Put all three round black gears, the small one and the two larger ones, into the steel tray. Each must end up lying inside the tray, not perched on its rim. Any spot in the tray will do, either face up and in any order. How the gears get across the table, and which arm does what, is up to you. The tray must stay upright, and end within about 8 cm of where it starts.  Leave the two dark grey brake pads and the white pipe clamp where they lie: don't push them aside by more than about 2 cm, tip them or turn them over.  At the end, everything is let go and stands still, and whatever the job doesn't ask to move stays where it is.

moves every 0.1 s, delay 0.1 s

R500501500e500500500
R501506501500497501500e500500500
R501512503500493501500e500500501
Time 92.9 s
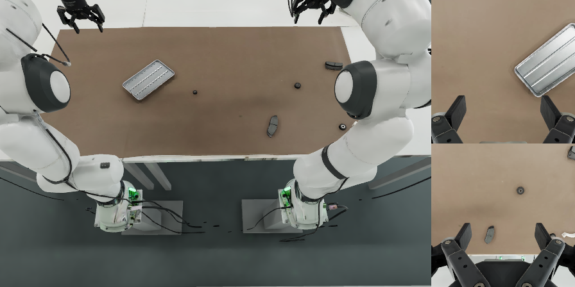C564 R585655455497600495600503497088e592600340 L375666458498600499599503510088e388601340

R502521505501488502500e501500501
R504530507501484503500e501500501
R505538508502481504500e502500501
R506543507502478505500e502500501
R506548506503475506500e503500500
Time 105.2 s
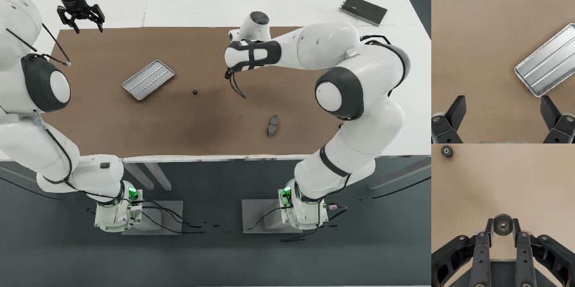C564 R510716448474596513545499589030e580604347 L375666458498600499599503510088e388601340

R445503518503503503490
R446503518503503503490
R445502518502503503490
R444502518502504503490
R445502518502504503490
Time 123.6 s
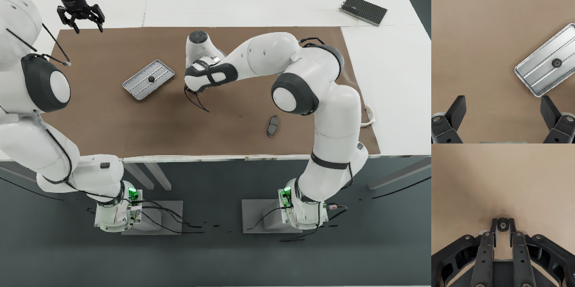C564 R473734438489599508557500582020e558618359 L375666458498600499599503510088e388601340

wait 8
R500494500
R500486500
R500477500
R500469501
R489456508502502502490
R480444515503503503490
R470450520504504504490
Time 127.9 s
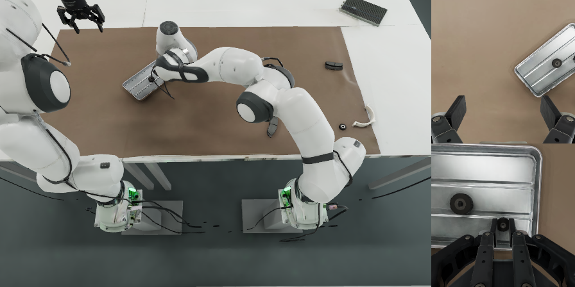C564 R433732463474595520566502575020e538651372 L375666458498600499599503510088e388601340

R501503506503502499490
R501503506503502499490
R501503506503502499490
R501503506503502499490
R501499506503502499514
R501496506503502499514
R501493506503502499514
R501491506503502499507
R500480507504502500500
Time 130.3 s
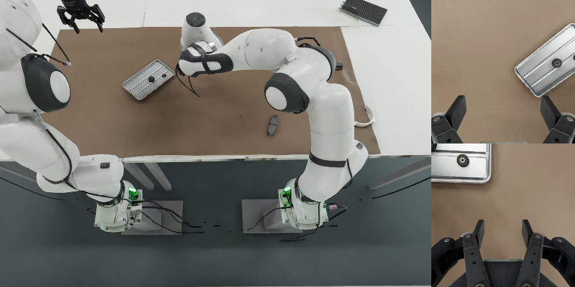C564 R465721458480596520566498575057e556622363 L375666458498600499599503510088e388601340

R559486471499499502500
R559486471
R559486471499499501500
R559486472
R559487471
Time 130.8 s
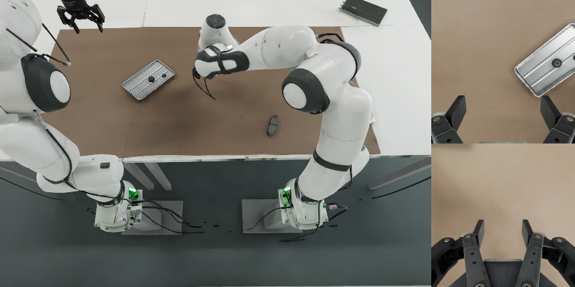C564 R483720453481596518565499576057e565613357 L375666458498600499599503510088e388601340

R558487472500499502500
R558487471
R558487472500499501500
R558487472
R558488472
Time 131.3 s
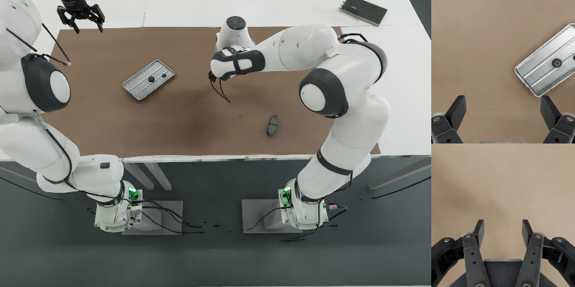C564 R501720448482597516564499577057e573606349 L375666458498600499599503510088e388601340

R558488472500500502500
R558489472
R558488473501500501500
R558489472
R557489471
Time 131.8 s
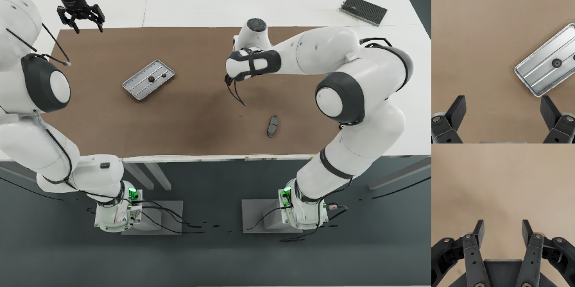C564 R519720442483598514563500578057e581602342 L375666458498600499599503510088e388601340

R557489471501500502500
R557489471
R556489471501500501500
R555490469
R554490468
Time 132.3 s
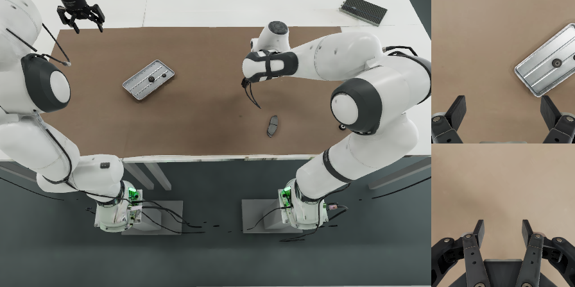C564 R538719438484598514562499578057e587599333 L375666458498600499599503510088e388601340

R554491467
R554491466500500502500
R553491466
R552491466500500502500
R551491466
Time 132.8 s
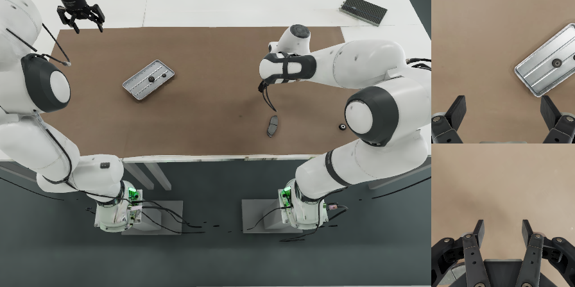C564 R558719431485598512562500579057e593597323 L375666458498600499599503510088e388601340

R550492465501499501500
R550492465
R550493464
R551493464501499500500
R551494464
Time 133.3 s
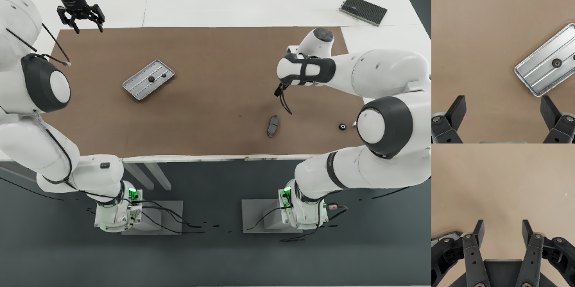C564 R573718425485598511562501579057e597597315 L375666458498600499599503510088e388601340

R550494463
R549494463501499499500
R548495463
R547495463
R546496463502498499500
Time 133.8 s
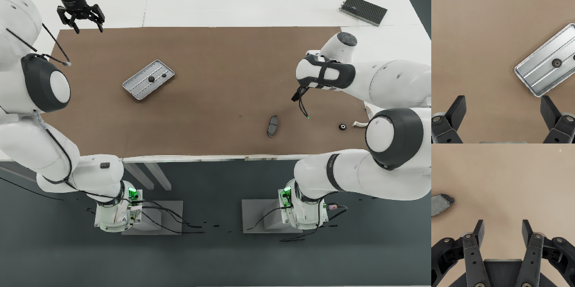C564 R592718418486599509562502579057e600598307 L375666458498600499599503510088e388601340

R544496462502498499500
R543496462502498499500
R542496462
R541497462502498500500
R540497462
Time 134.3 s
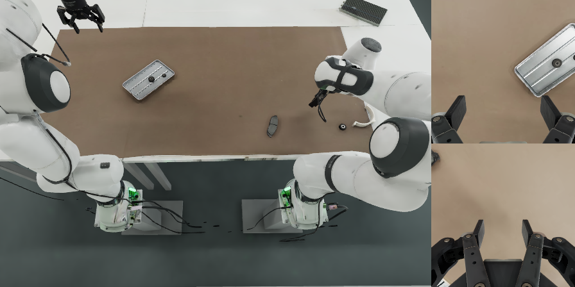C564 R610718410487599508561501579057e600600299 L375666458498600499599503510088e388601340

R539498462502498500500
R537498463502498499500
R536498463502498499500
R535498463502498499500
R535499463502497499500
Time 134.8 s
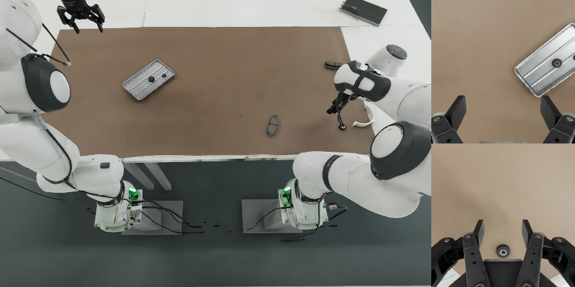C564 R627717401488599507560502580057e600601294 L375666458498600499599503510088e388601340

R533501465502498500500
R529503468502498500500
R520502474502498500500
R513507479502498500500
R508510483502498500500
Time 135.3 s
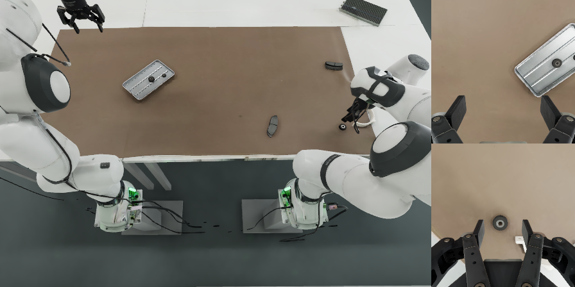C564 R641719392489599507560502580057e599602292 L375666458498600499599503510088e388601340

R505513486
R502516489
R499518491
R498519492
R497517493
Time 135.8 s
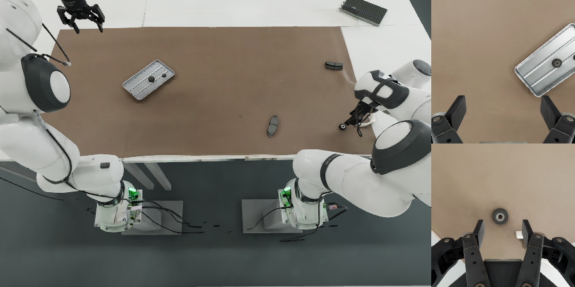C564 R644721389488599507560502580057e599602292 L375666458498600499599503510088e388601340

R497516494
R496515494
R496514494
R495513494
R494510495
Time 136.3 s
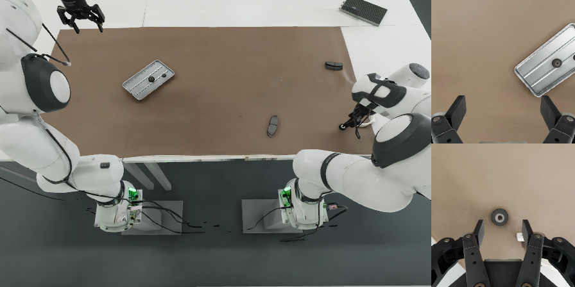C564 R644725389489599506560502580057e600601295 L375666458498600499599503510088e388601340

R494508495
R494507496
R494506496
R494506496
R494505496
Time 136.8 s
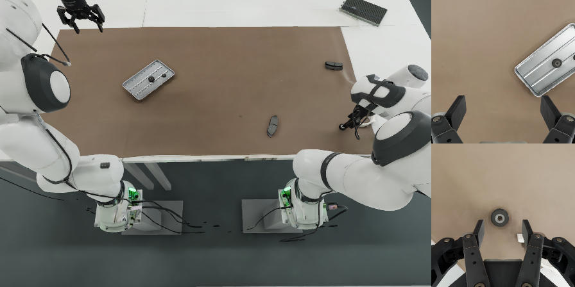C564 R644726389489599507559501580057e600601296 L375666458498600499599503510088e388601340

R495502497
R497499498
R498497500
R498496500
R498496500
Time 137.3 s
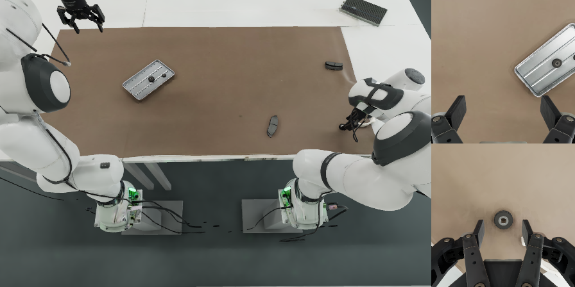C564 R643728388489599507559501581057e600601295 L375666458498600499599503510088e388601340

R498496500
R498497500
R499498499
hold
hold
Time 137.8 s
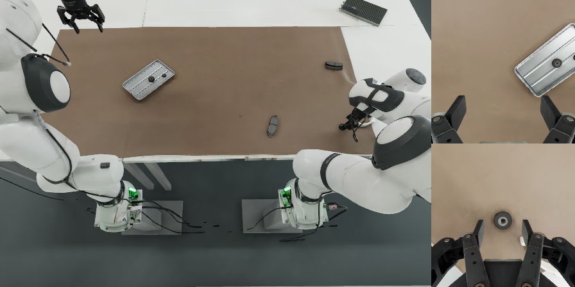C564 R643727388489599509558499581057e600601293 L375666458498600499599503510087e388601340

hold
hold
R501506499
R502510500
R502510500
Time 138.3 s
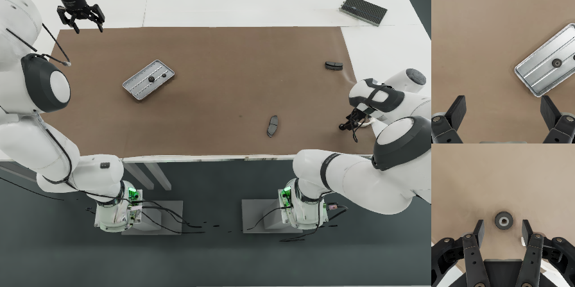C564 R643727388488599509558500581057e600602293 L375666458498600499599503510087e388601340

R503513501
R503514503
R504516503
R504515504
R505516504
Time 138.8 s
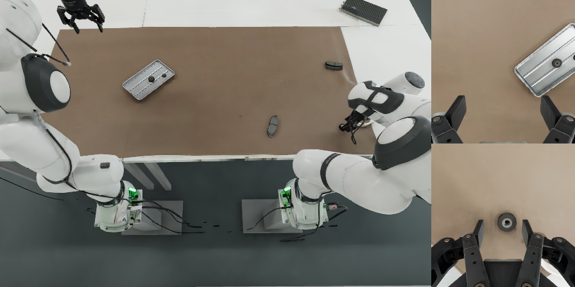C564 R642729387488599509559500581057e600602293 L375666458498600499599503510087e388601340

R505517505
R505516505
R504515505
R504513505
R504511505
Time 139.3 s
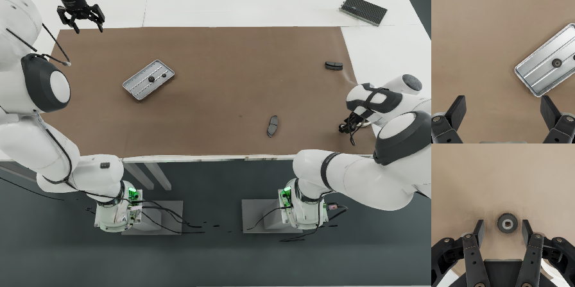C564 R642732386488599509559500581057e601601295 L375666458498600499599503510087e388601340

R503509506
R503508506
R503508506
R503508505
R503506503
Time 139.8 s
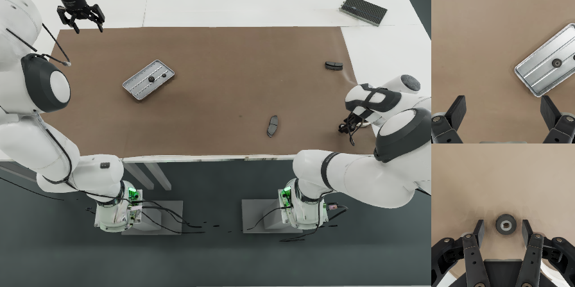C564 R643733387489599509558499581057e602600297 L375666458498600499599503510087e388601340

R502503503
R502500503
R502497503
R501497502
R499497501
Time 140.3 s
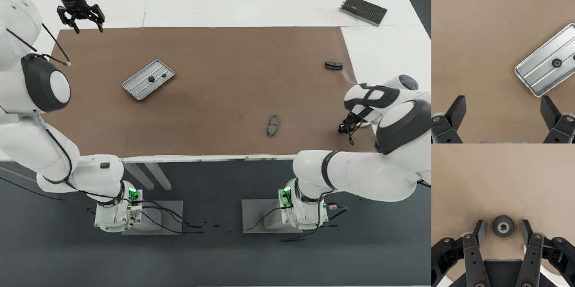C564 R644735388489599508559500581057e603600301 L375666458498600499599503510087e388601340

R498498499
R498499499
R498499499
R498499499
R498499499
R498499499
R499499500
R499498500
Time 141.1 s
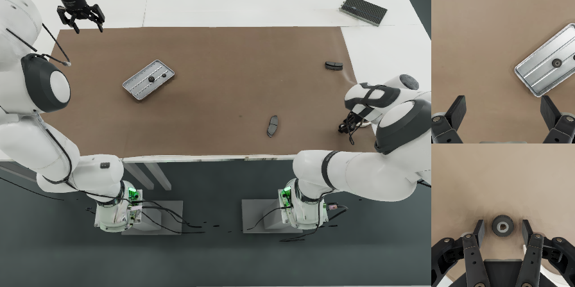C564 R643735388489599508559501581057e603600301 L375666458498600499599503510087e388601340

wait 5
R499499500501500500460
R499499500501500500460
R499499500501500500460
R499499499501500500461
R499500499500500500470
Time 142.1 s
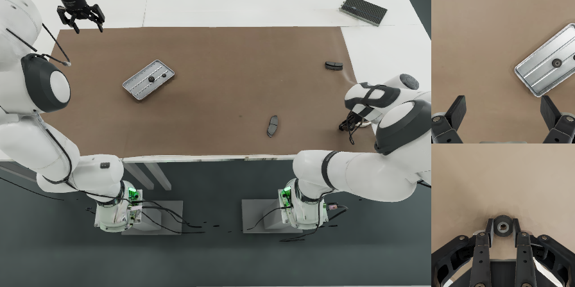C564 R643735388489599508558500581031e603600301 L375666458498600499599503510087e388601340

R499500499500500500471
R499501499500500500471
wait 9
R501492500
R501484500
R499469500
R497456501
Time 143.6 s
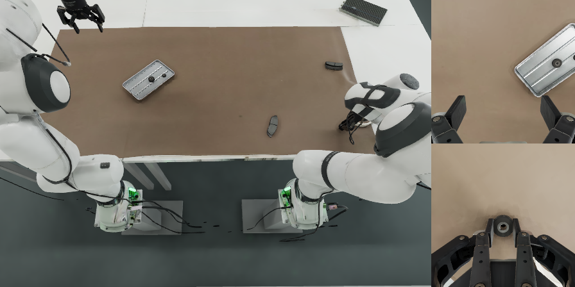C564 R642732388488599508558500582031e601601297 L375666458498600499599503510087e388601340

R483451508
R469450515501502500490
R459465519
R455479521501502501490
R453492521
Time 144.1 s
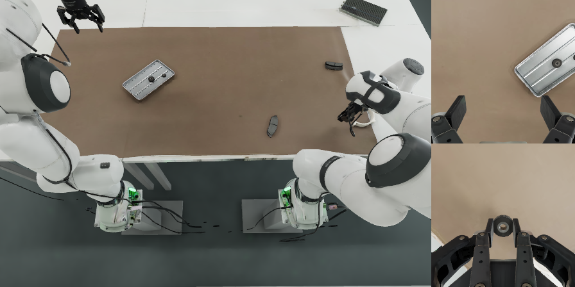C564 R634718392488599510557499582031e596604287 L375666458498600499599503510087e388601340

R451500520499502503490
R450502520499502503490
R451502521500502502490
R452501522
R452502522501502502490
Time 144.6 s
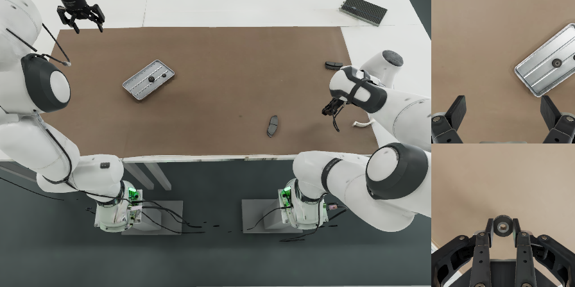C564 R616716398486599510557500582031e597604285 L375666458498600499599503510087e388601340

R452502522
R451503521
R451504521
R451505521500502501490
R451507522
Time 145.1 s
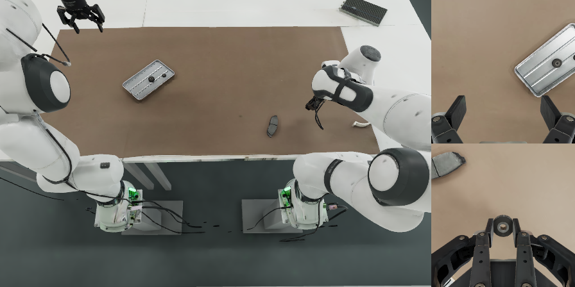C564 R599715404484598512556499583030e599604287 L375666458498600499599503510087e388601340

R451508522499502502490
R451509522498502502490
R450508523498502502490
R449507524
R448506525
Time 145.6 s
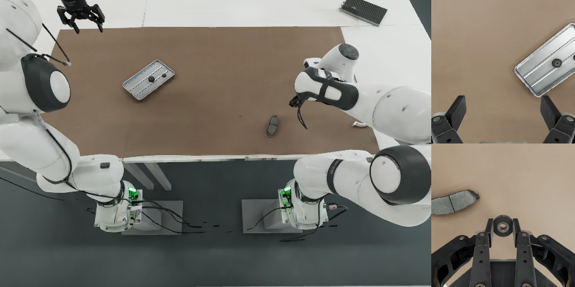C564 R582715408482597514557498582030e600602291 L375666458498600499599503510087e388601340

R447506525498502501490
R446506525
R446507525498501502490
R445507525
R444507524
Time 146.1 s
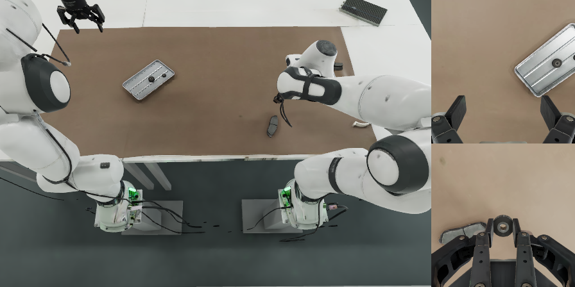C564 R565715413481597515556498583030e598600299 L375666458498600499599503510087e388601340

R443508524498502502490
R442508523498502502490
R441509522
R441509521498502502490
R440509521
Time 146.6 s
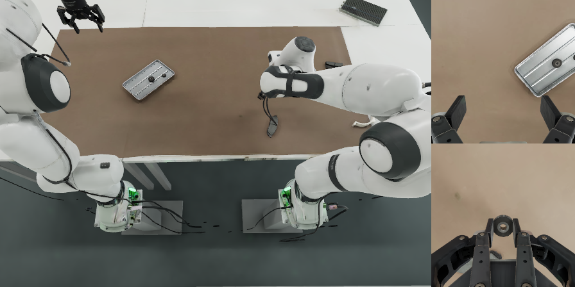C564 R546715418480597516556498583030e594598309 L375666458498600499599503510087e388601340

R439509520499501502490
R439510520498501502490
R438510519498501503490
R438510519498501503490
R438511519498502502490
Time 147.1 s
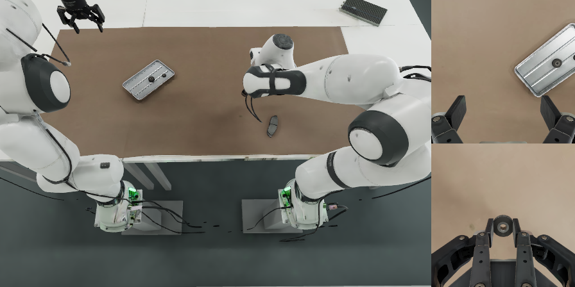C564 R530714422478596517556498583030e590597317 L375666458498600499599503510087e388601340

R438511519498502502490
R438512518499501502490
R439512519
R440513519
R439513519499501500490
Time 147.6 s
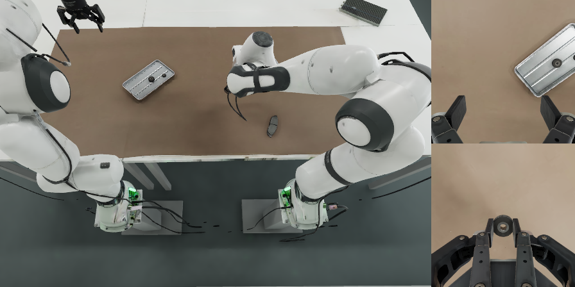C564 R511713425475595518557500582030e584598326 L375666458498600499599503510087e388601340

R439514519500501500490
R438514518500500501490
R438515517
R438515517
R437515517500501501490
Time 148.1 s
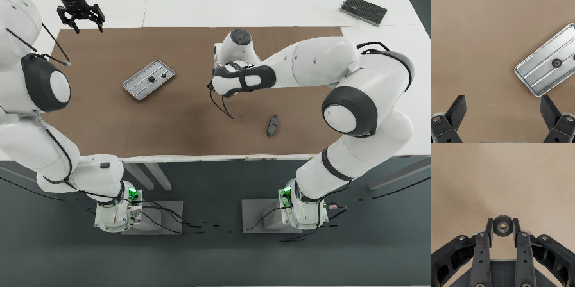C564 R493713428474595519556499583030e579601336 L375666458498600499599503510087e388601340

R437515517
R437516517
R437517517500500501490
R438518516
R440518516
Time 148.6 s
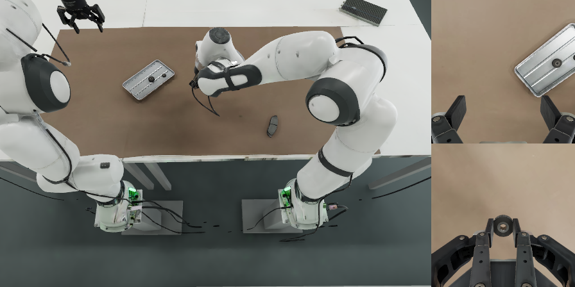C564 R472712431470593520556500583030e571606346 L375666458498600499599503510087e388601340

R440519516500501499490
R440518517
R440519517500501499490
R440520517500501500490
R440521517
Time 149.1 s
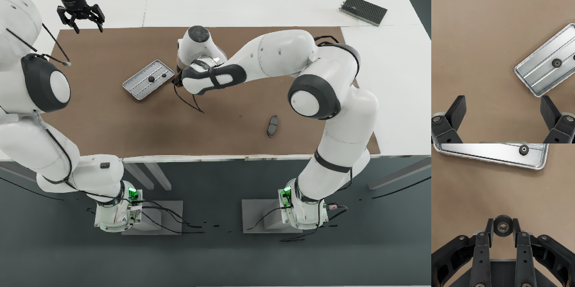C564 R454712433468593520555501583030e562612353 L375666458498600499599503510087e388601340

R441522517501501499490
R440522517
R440522517502502499490
R440523517
R440524517
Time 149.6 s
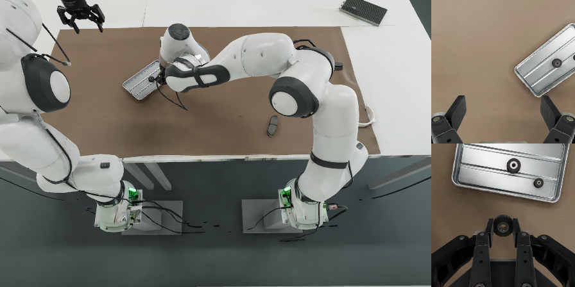C564 R438711436466592520555502583030e553620358 L375666458498600499599503510087e388601340

R439526517502501499490
R439526518503501499490
R443535518503502499490
R448542517502502498490
R460542514502502497490
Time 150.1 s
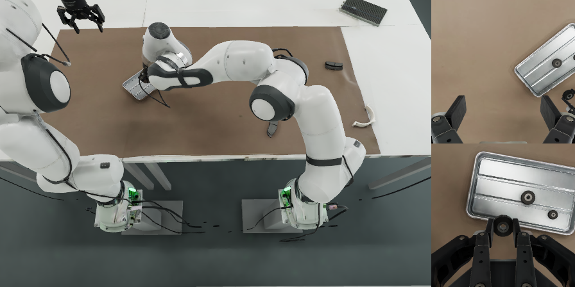C564 R420712439464591520554503584030e543633363 L375666458498600499599503510087e388601340

R470545512503502497490
R479545510503503497490
R485542507503503497490
R489540505503502497490
R491537504503502497490
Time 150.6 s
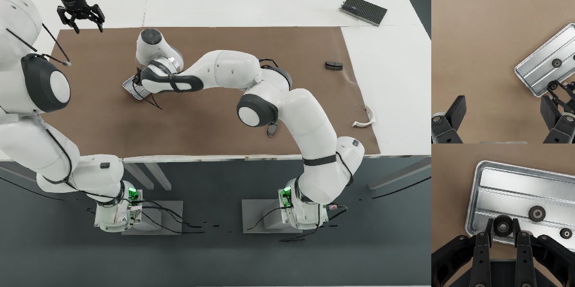C564 R412721441464591520555503584030e536645365 L375666458498600499599503510087e388601340

R492535503503502497490
R493532503503502498490
R492532502503502498490
R492532502503502498490
R492531502503502498490
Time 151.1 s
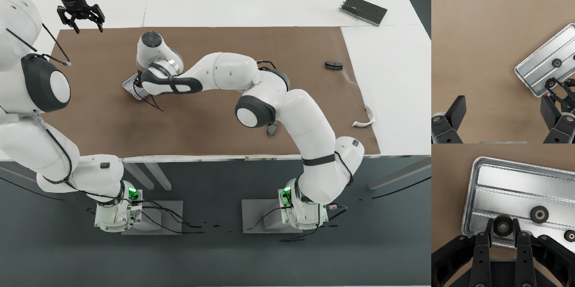C564 R412724442464591519555504584030e535647366 L375666458498600499599503510087e388601340

R492530502504502498490
R492529502504502498490
R492529502504502498490
R493529501503502498490
R493528502503502498490
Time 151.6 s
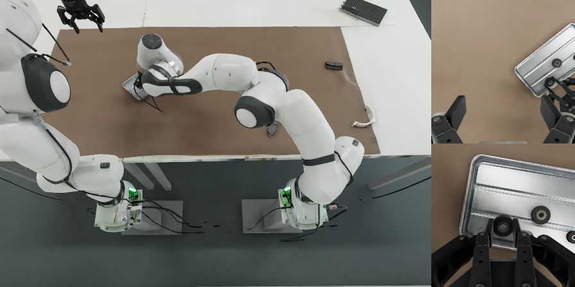C564 R412726442464591520555503584030e534648366 L375666458498600499599503510087e388601340

R493527502503502498490
R493526502503502498490
R493525502503502498490
R493525502503502498490
R493524501503501498490
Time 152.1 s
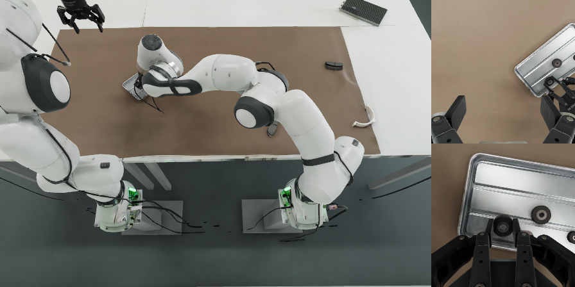C564 R412727442465591521555502583030e534649366 L375666458498600499599503510087e388601340

R494520500
R496514501
R499506502
R502503501
R504503500
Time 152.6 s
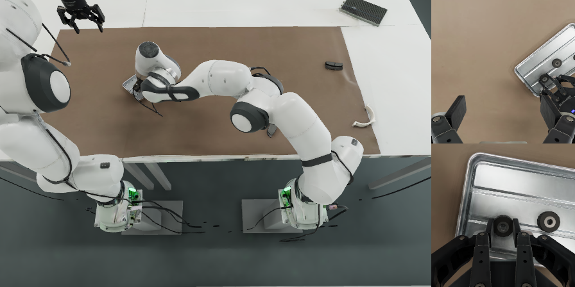C564 R409732442466591524556500583031e531654365 L375666458498600499599503510087e388601340

R505503499
R505503499
R505503499
R505503499
R505503499
R505503499
R505503499
R505500499499500499514
R505497499499500499513
R505494499499500499513
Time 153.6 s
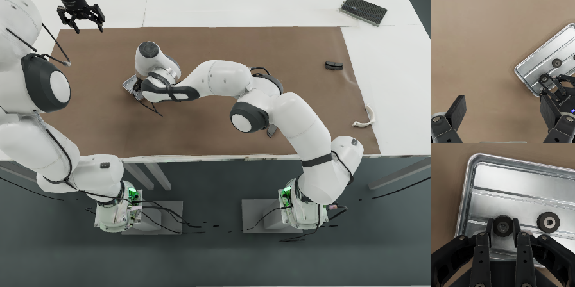C564 R409732442466591523556500583033e531654365 L375666458498600499599503510087e388601340

R503491499499500500507
R500480499
R498470498
R498459493
R498451488
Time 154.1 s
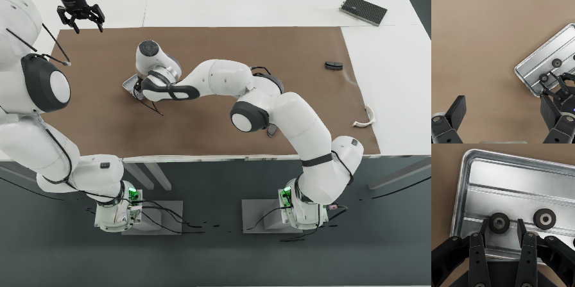C564 R411731443468592523557499582043e532653365 L375666458498600499599503510087e388601340

R497450479500499501540
R497453470499499501540
R498460462499499501540
R500465456499500501532
R502470456499500500519
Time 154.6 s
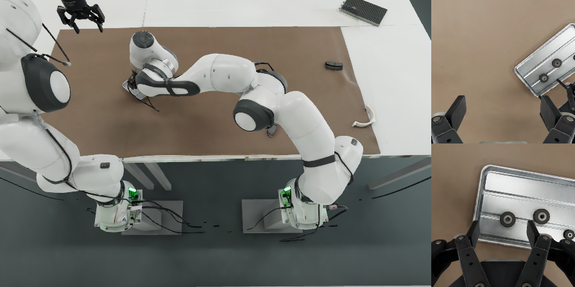C564 R409718438467591523556499583075e533646362 L375666458498600499599503510087e388601340

R504473459499500500506
R505477465
R506482475
R506484479
R506485482
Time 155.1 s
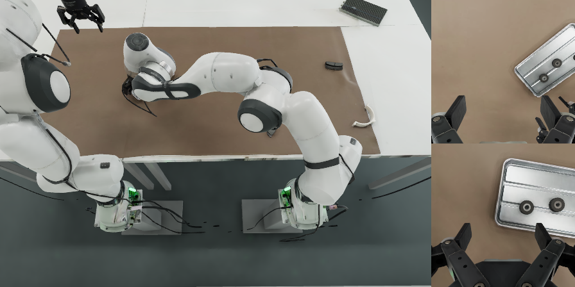C564 R409712427468592522556500583088e535638358 L375666458498600499599503510087e388601340

R504485482
R503485482
R503484482
R503484482
R503484483
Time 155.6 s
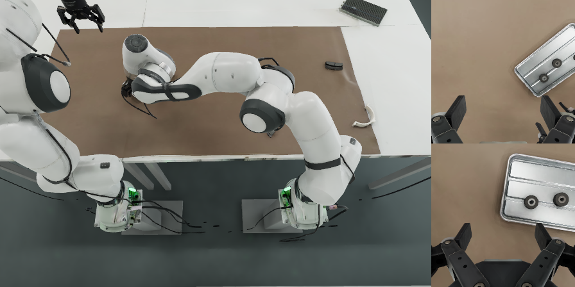C564 R409711424468592521556500583088e536636356 L375666458498600499599503510087e388601340

R502485486
R502486489
R502488491
R502488492
R502488493
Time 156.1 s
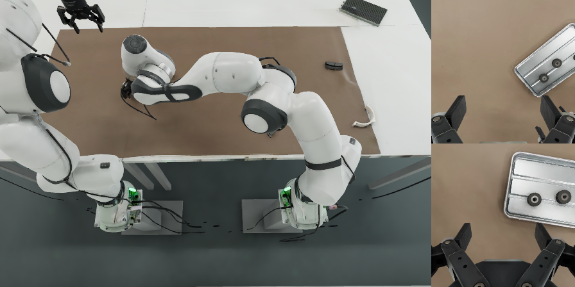C564 R409710421468592521556500583088e536634355 L375666458498600499599503510087e388601340

R503490493
R504494494
R503499497
R502502499
R500503501
